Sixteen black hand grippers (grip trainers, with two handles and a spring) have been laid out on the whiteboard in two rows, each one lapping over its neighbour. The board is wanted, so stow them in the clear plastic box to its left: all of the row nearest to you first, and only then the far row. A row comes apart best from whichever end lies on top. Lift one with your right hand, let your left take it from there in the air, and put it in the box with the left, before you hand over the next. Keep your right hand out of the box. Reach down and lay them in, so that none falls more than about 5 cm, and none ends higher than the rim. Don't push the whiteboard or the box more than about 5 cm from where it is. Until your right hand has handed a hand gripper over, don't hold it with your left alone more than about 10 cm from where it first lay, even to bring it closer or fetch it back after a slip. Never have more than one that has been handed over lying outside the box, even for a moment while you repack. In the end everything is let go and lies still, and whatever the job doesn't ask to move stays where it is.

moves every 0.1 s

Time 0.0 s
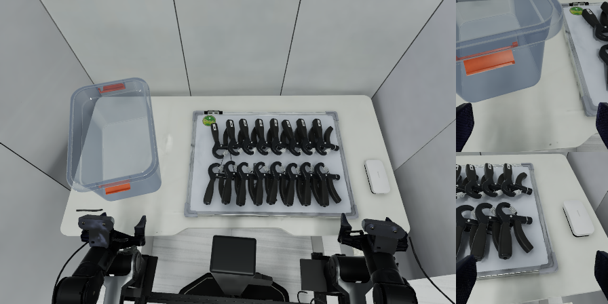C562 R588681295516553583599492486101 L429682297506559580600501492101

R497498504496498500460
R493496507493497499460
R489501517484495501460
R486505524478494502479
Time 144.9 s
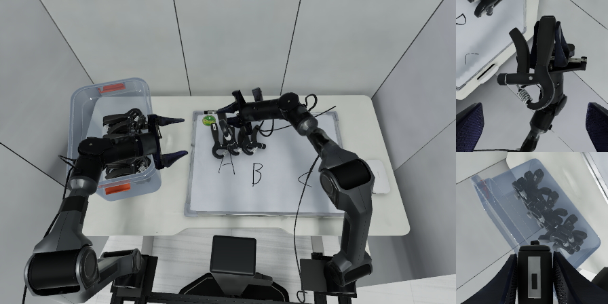C562 R492681377413545520529580448028 L469660346583536543495428569084

R468453469481496524490 L508485502507499492500
R477462475486496518490 L503488503505498496500
R487472483492496512490 L500490503504498498500
R493480488496497507490 L499491503504498498500
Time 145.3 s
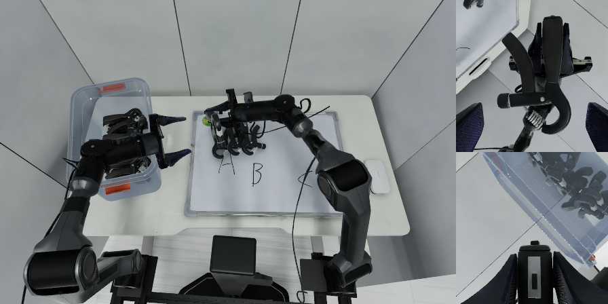C562 R484672371405530513514575435028 L471659347585530544491427568084

R497484490498497505490 L499491503504498498500
R497486491499497504490 L499491503504498498500
R497486491499497504490 L499493502503498499500
R497486492499498504490 L499496501
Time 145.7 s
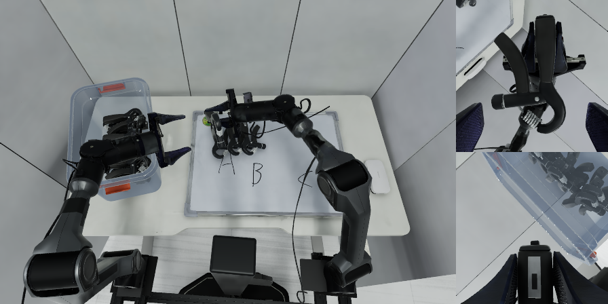C562 R483671371405528512514574435028 L470657347584528546489425565084

R498487493499498503490
R499490495
R500493497
R500495499
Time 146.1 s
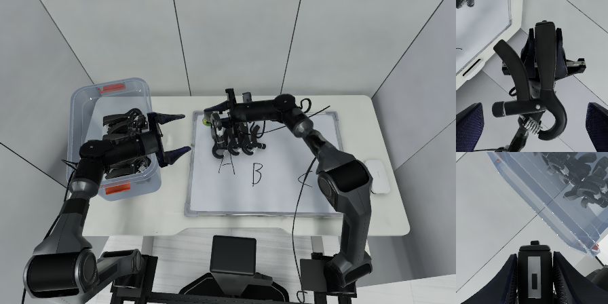C562 R483669369404527510513574434028 L470657347584527546489425565084

R500497500
hold
hold
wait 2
L507501504500501499500
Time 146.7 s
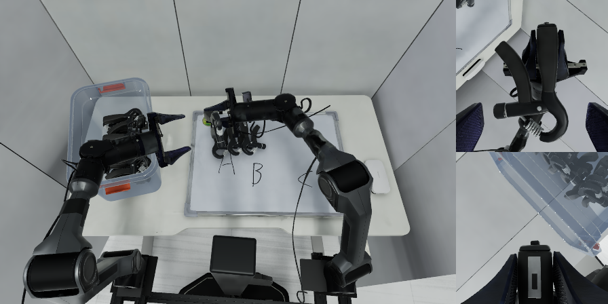C562 R483668369404526510513574434028 L471657347584527546489425565084

L515502508
L531505516498501498500
L542508523497501497500
L545509525497501498500
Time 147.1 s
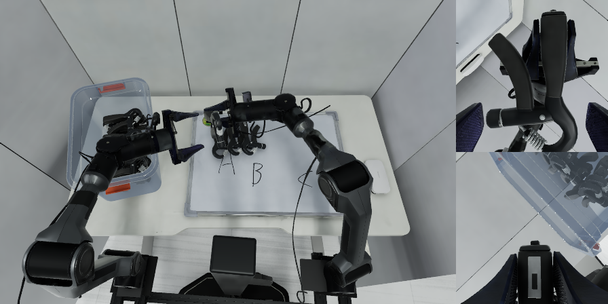C562 R483668369404526510513574434028 L479658349586526544489426566084

L544510525
L533508519
L522506514
L511503509500499499460
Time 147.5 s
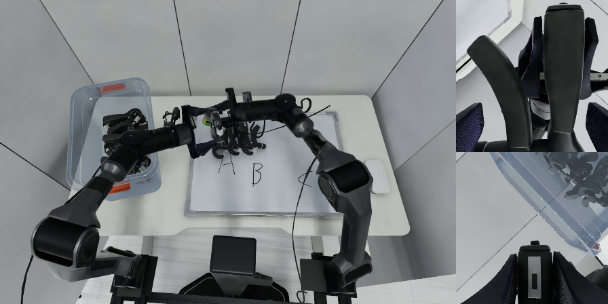C562 R483668369404526510513574434028 L491661356586526544488427567077

L506501505500500500460
L503501504500500500460
L503502502498501499460
L503501502499501500460
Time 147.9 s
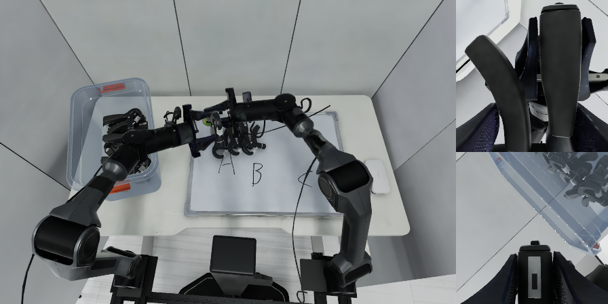C562 R483668369404526510513574434028 L491661356585526545488426566058

L503501502498501499460
L502501502
L502501501
R498500499501500500520
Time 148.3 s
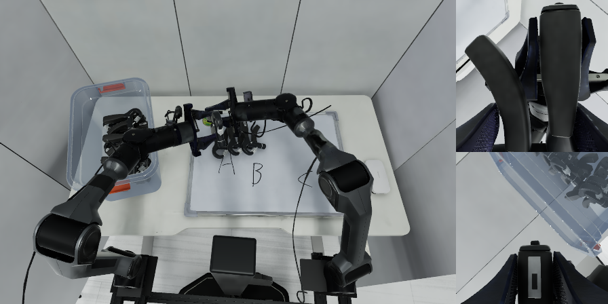C562 R483668370404526511513574434028 L492661357586526544488426566058

R498500498500500500520
R498500498500499500517
R499502500 L500498499
R499502499 L500497498
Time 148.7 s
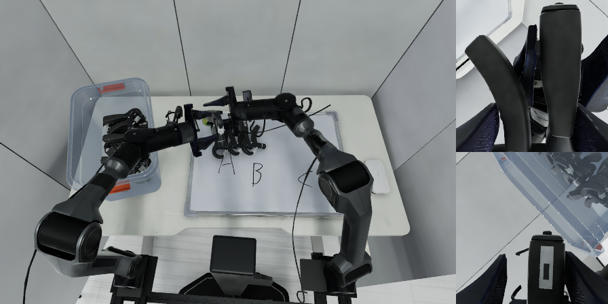C562 R483667370404526511512575435047 L492662357586527544487429569058

R500504499 L500497498
R500504499 L500498499
R500504499 L500498499
R500504499 L500498499
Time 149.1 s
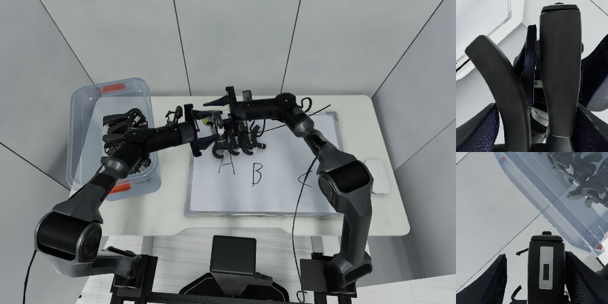C562 R483667370404526511512575435047 L492662357586527544488428568058

R504503499 L495497498501500501490
R507501499 L489496497
R515503500501500498500 L475495500501498505490
R522504502503501495500 L461494505500496508490
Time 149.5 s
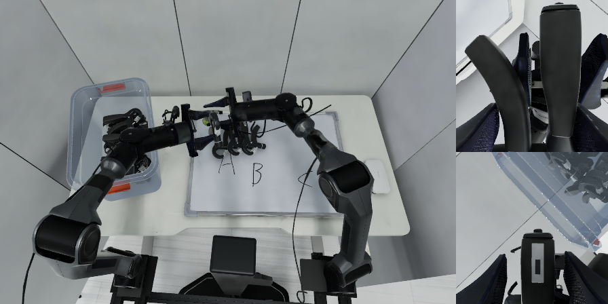C562 R484667368404526509514574434047 L488661357585529544490427567058

R530511504508501489500 L444497516499493516490
R535516507513502484500 L433499523497492522490
R537527510519501477500 L424502530495489529490
R536535513522500472500 L419507535492486532490
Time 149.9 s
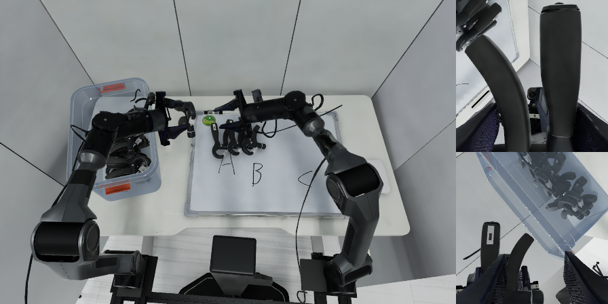C562 R492672367409541510529578444047 L467659365572548550503426567058

R536540518525499469500 L416514539489483534490
R537542521526499467500 L414517540488480534490
R537542523527497466500 L413521540487477534490
R537541523528495465500 L412522540487475533490
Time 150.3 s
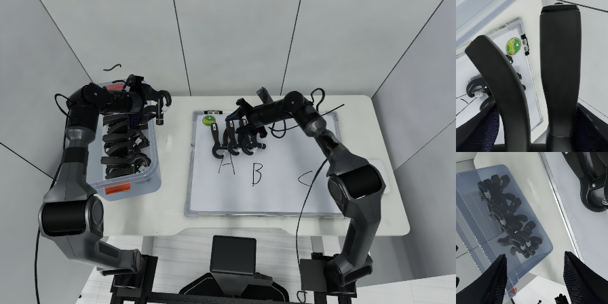C562 R503686371428567518559573465047 L442664378538576553517438577058

R536540522527492465500 L411524540488472533490
R536539521526490466500 L411524539489470533490
R535537521525489467500 L417528536490469530490
R534537521523487467500 L425532533490470527490
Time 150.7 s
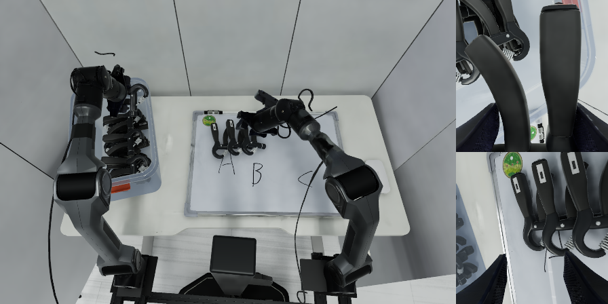C562 R512697374450582527583555487047 L419672390499588548513453587058

R529531520520487471500 L441546527489475520490
R525528519517488475500 L453557523488478514490
R520522515513491481500 L467566516489482508490
R515517513510493486500 L476568512489485504490
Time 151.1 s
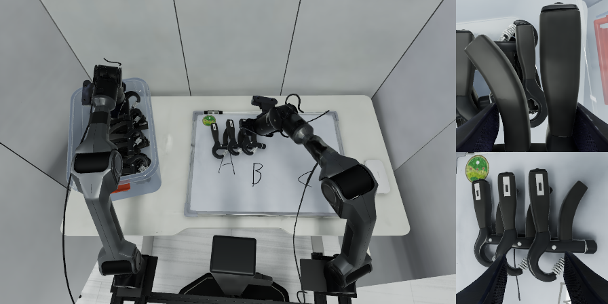C562 R520705378471589535596528508047 L403694398473592528497470595058

R509510510507496492500 L482559508492488502490
R506506509505497496500 L485548507495491502490
R504505507504499498500 L487532505499494502490
R503504507504499499500 L489520505502496503490
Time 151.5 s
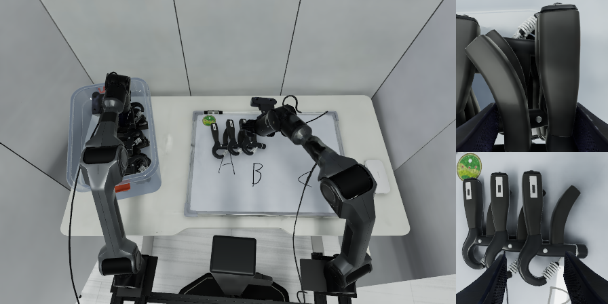C562 R521706378474590536596524511047 L402709399471594519489477597057

R503504507503499499500 L489515504502498503490
R503504507503499499500 L490515502501498503490
R503503506 L491514500500499503490
R503502504 L491514499500499503490
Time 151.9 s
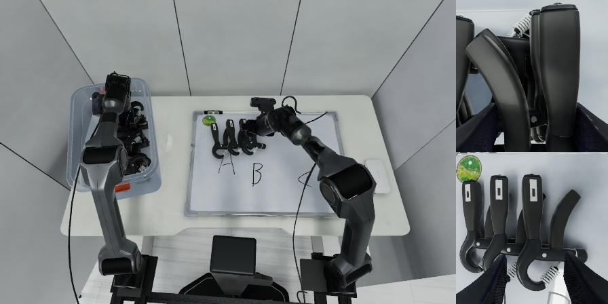C562 R521707379474589538596523512047 L401710400471593521489475596057

R502501502 L491514499499499503490
L491509500
L491502502501498502490
L491500503502498502490
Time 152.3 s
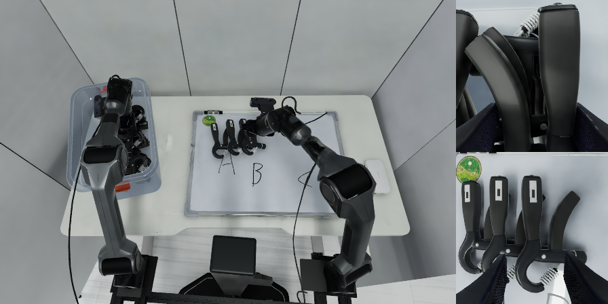C562 R521707380474589538596523513047 L401713399471594518489478597057

L492500503502499502490
L493500502
L495500502
L497500502
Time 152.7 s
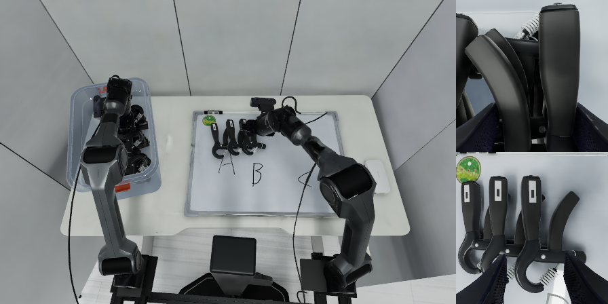C562 R521707380474589538597523513047 L400713399470593519488477597057

L497500502
L497500502
L497500502
R498504506 L499499501500500500520
R495508512 L500498500500500500520
R490517525 L500498500500500500516
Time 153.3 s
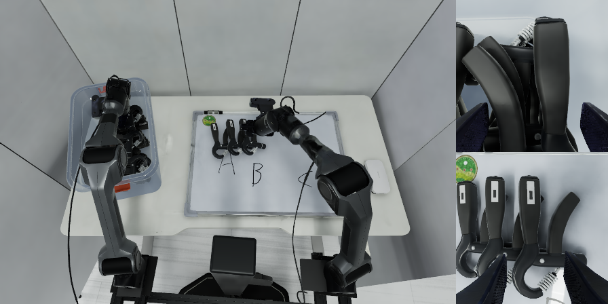C562 R521710382474589537597522513047 L398713400468593520488475596075

R485522535501501500500 L505498498
R483530539 L509496498
R483535539 L509493498
R486531529500502501500 L511484498499501498500
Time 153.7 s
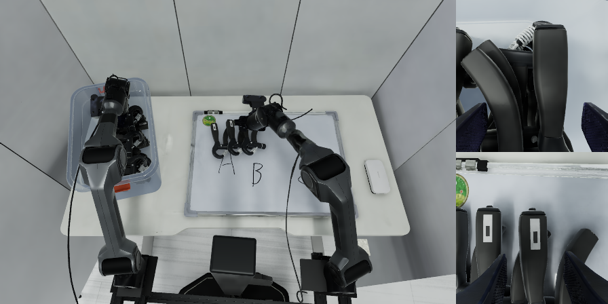C562 R516722394475589538597522513047 L398711400468592521488474596077

R490526521 L512478497499502498500
R493515512 L517466496501504499500
R494507509 L522455494503505499500
R496500506501501501460 L529444492505508499500
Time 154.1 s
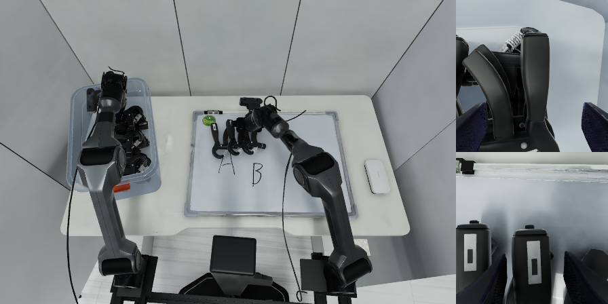C562 R514730398475589537597522512040 L398702401467591526491469595077

R497496504501501501460 L535439492507510499500
R498495503501500501468 L541442487507513496500
R497494503501500501473 L545447482506515494500
R498490502501501501473 L551459474503519489500
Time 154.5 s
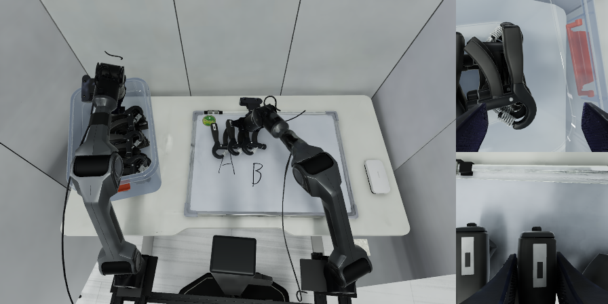C562 R514730398475589537597522512029 L406682398472587539502459591077

R498485502501501501473 L555467471501522485500
R500473500 L562476466500526480508
R501462499501501502490 L567481462500528476508
R498448492498502508490 L570484458501530473500
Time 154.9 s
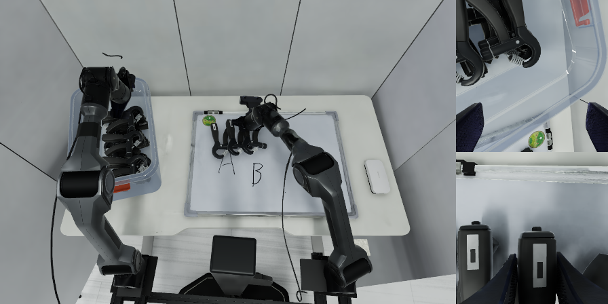C562 R514726397476590536597522511029 L422674388499590544516456588084

R496435488496504514490 L570484456503530472500
R488430478491506524490 L570482455505529471500
R481429470488507531490 L571480455507528471500
R474431462484507537490 L571478455510526470500
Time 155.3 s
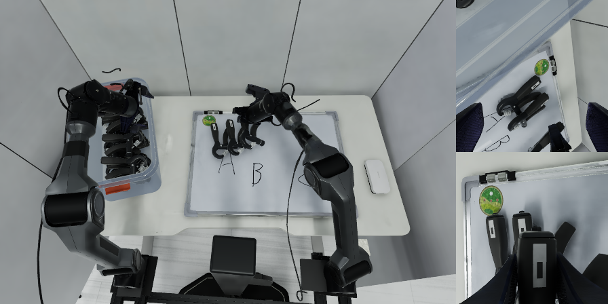C562 R511708392457585531589545500029 L440670373537582543526446580084

R471433457481507541490 L571477456512525470500
R469433455478507542490 L570475456513523469500
R469431454478507543490 L569474456514521469500
R469430454477506543490 L565473457515518469500
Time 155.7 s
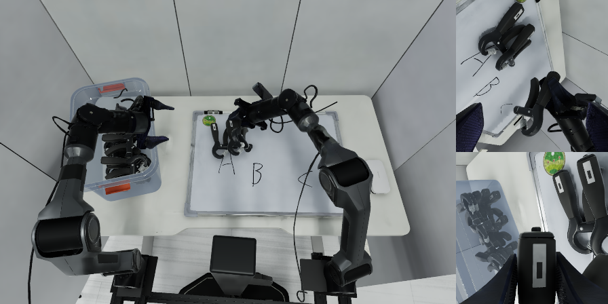C562 R503692381429568521565574480029 L456666361565564541524432569084

R470429455477506543490 L562472458515516470500
R475434460479505539490 L554473463514513473500
R479438465482504535490 L546474468512511477500
R485450473487502527490 L534477476510509482500
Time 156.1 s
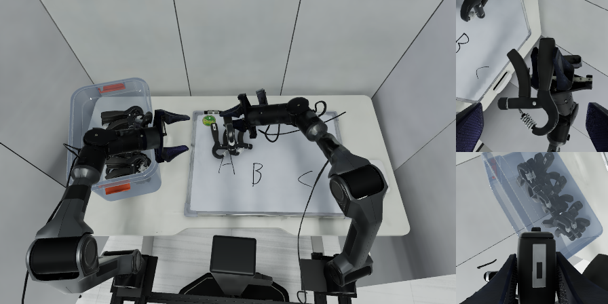C562 R495674370408535518524586455029 L471661349584538539510419557084

R489460479491501521490 L526480481507507486500
R492471484495499513490 L519483486505506490500
R494479487498498508490 L514486489503505493500
R496482489500497505490 L512487491503504494500
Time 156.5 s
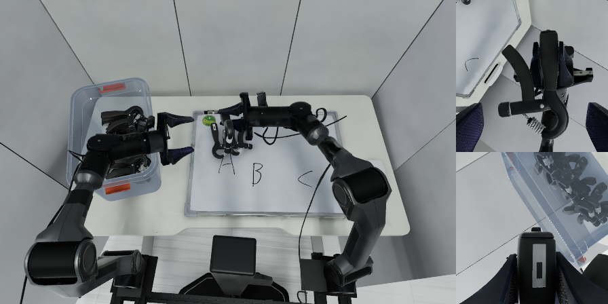C562 R493669368405526519513585449029 L474660348586532539506416554084

R497484489500497505490 L511488491502504495500
R497484489500497504490 L511487491502504495500
R497484490501497504490 L510487492502504495500
R497486492501498504490 L509489493502504495500
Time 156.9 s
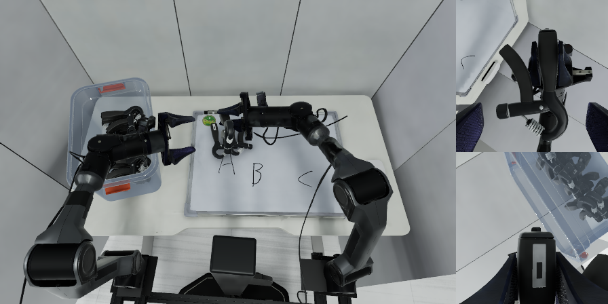C562 R492667366405524518512585449029 L475658347587529539505415553084

R498491494 L506493494501504497500
R499496497 L504496495501503498500
L502499497
hold
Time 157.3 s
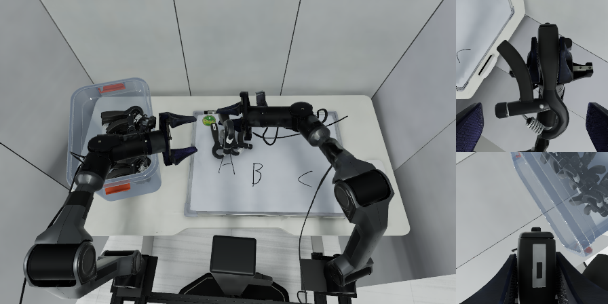C562 R492665365404522518510586450029 L476657346589527537504415552084

hold
hold
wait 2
L508501503499501499500
L517502507
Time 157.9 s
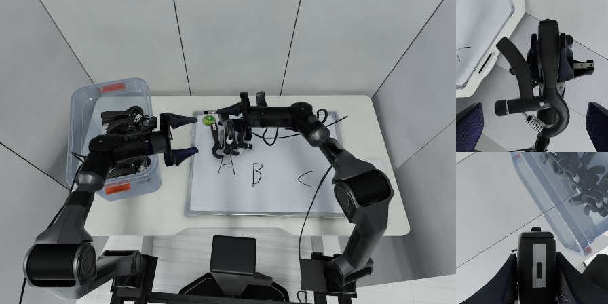C562 R492665365404522517510586450029 L478657345590526535504415552084

L533506514498502498500
L544509523497501498500
L547511526497499498500
L546512526498498499500
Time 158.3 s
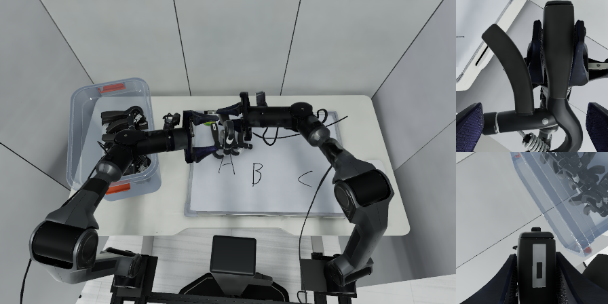C562 R492665365404522517510586450029 L493660348592525531505416555084

L533509520
L521507517
L509504513500497501460
L503503510500497501460
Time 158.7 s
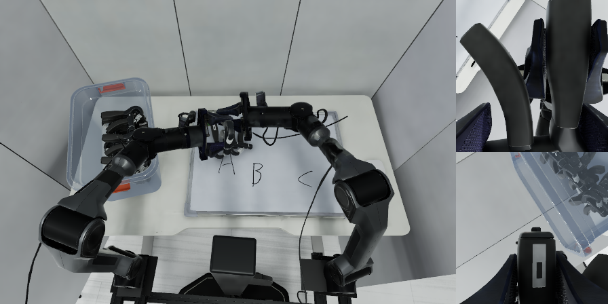C562 R492665365404522517510586450029 L500661351592525531504417555070

L500502508500498501460
L500503506500499501460
L500503506501499502460
L500503506501499502460
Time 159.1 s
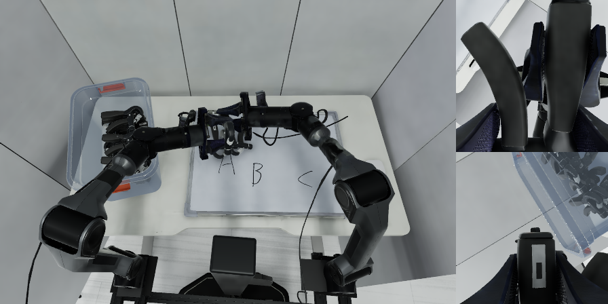C562 R492665365404522518511587452028 L500661352592524531503417556057

L500503506
L499503505
R498501500498500500519 L499502504
R498501499498500500519 L499502503
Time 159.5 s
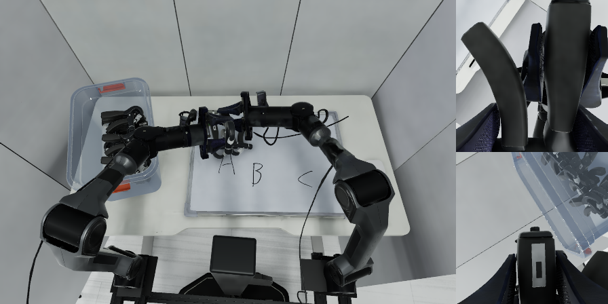C562 R492665365404522518510586449037 L501662352591525532504417556057

R498500499499500500516 L499502502
R499500500503499499500 L499498500
R500500500503499499500 L500495499
R500500500503499499500 L500495499
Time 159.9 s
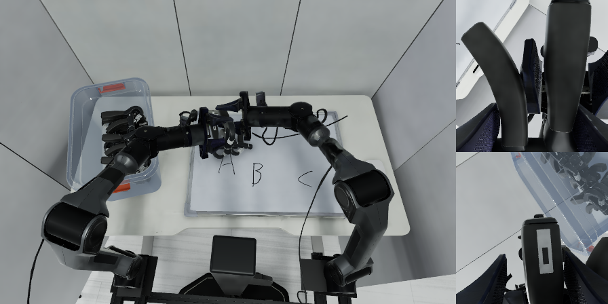C562 R492664365404522518509585448047 L500663353591527532505417555057

R501502500 L500495499
R501502500 L500496499
R501502501 L500496499
R505501500 L495495498
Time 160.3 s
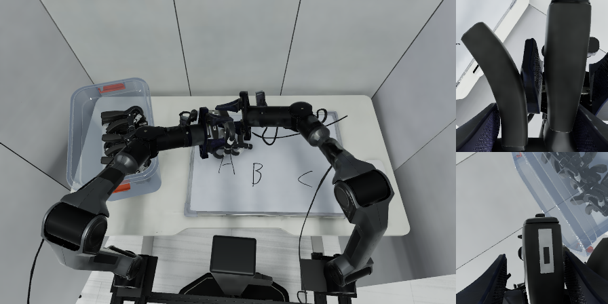C562 R492664365404522518510586449047 L500663353591527532505417555057

R508500500 L490494497
R513502499501500498500 L475494498499498503490
R517503498502499496500 L461494499498496508490
R521511500504500490500 L443499505495492516490
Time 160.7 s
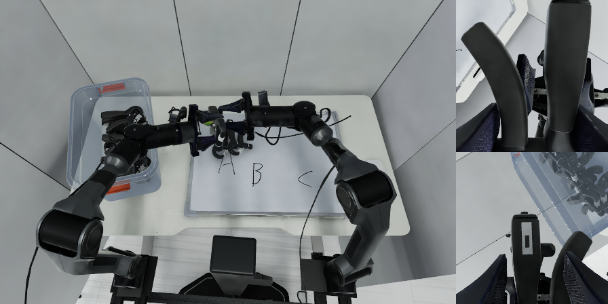C562 R494664364404524517513587452047 L491661355588531536506418556057

R522517502505500486500 L433503508492489523490
R520527506508500479500 L423508514489483529490
R518534510511501474500 L417511517486478531490
R516539516515501470500 L413515520485473532490
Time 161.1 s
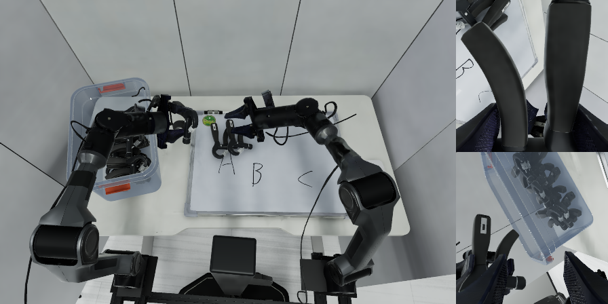C562 R500673364412544516535585461047 L467661361567558546517427566057

R515542522517502468500 L411517521484469532490
R512544524519501467500 L410521522484465532490
R512548524519500467500 L409525523484462531490
R512549525520498467500 L408528523485460531490
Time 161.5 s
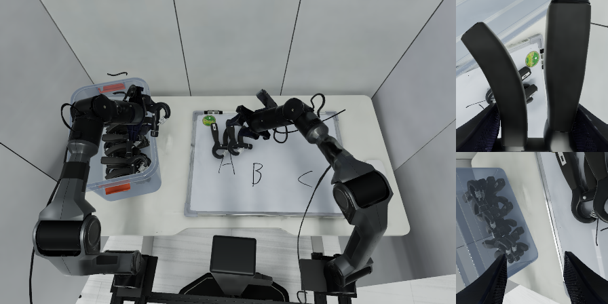C562 R504687369432570524566572479047 L440666368523582552512444582057

R512548526521497468500 L408528523487460532490
R511545526521495470500 L417532520488464530490
R510541526521494472500 L427536517488469527490
R508533523518494476500 L444550512483479520490
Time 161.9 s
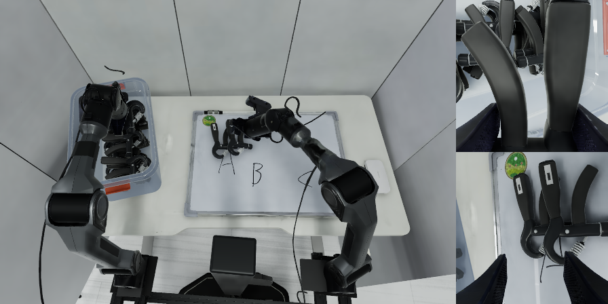C562 R508702374457583534588547499047 L415676376479589540493457590057

R506527520516494480500 L456561507478486513490
R504519516513496487500 L470570501475493505490
R502513514510497492500 L477573496474497500490
R501508510506499496500 L484563495479499499490
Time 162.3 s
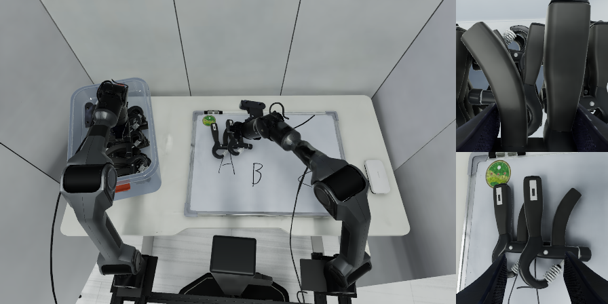C562 R510707378468585542595531510047 L406698378471595515487480597057

R500507506503500498500 L490553495484501498490
R499505504 L494538495490501499490
R499503504 L496527497495501500490
R499503504 L496518497
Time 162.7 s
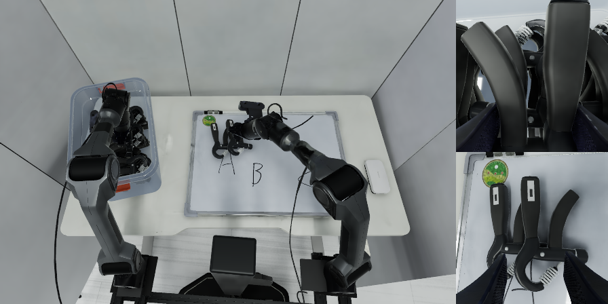C562 R510708378469585542595529511047 L405709376474596505487491599056

R499503504 L496515498
R499502503 L496511498
R500502502 L496509498
L496508497
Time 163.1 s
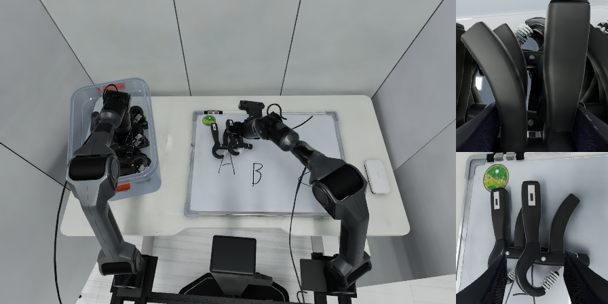C562 R509708379469584544595530511047 L405711376474596505487491599056

L496507497
L497507497
L497505498
L497503499
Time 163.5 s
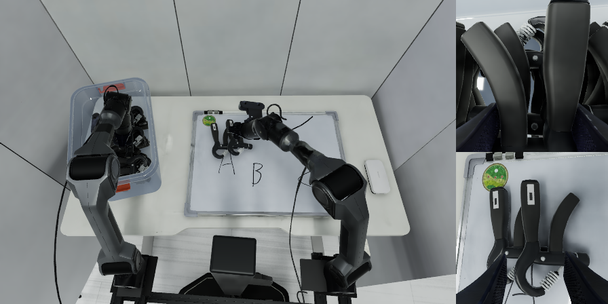C562 R510709379469584544595530510047 L405712376474596504488492599056

L497501500
L498501499
L498501499
hold
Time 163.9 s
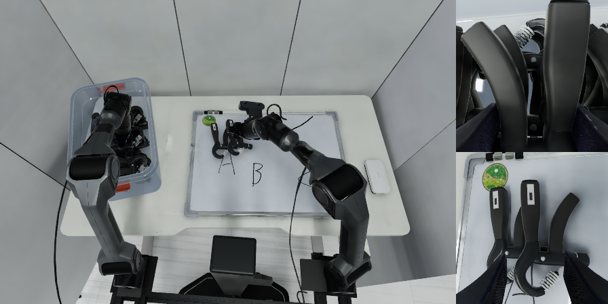C562 R510709379469584544595530510047 L404712376473596505488492599056

hold
hold
R497504506500500500496 L500500499500500500521
R494508512 L500499500500500500521
R488516525 L500498500500500500517
